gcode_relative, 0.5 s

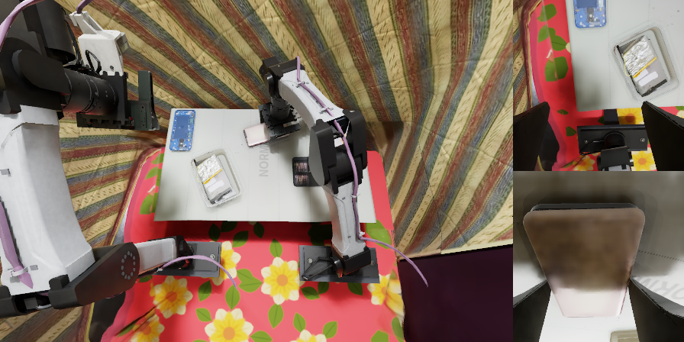R 412 -13 21, -2 0 -100, -94 -34 2, 72. L 274 269 306, 47 -1 -88, -3 -100 -1, 87. Camera 43 0 714, 30 3 -95, 3 -100 -2

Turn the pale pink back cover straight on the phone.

T1 G91 G1 X-0.2 Y0.0 Z-0.9 A0.1 B-0.4 C-0.1 S67.3
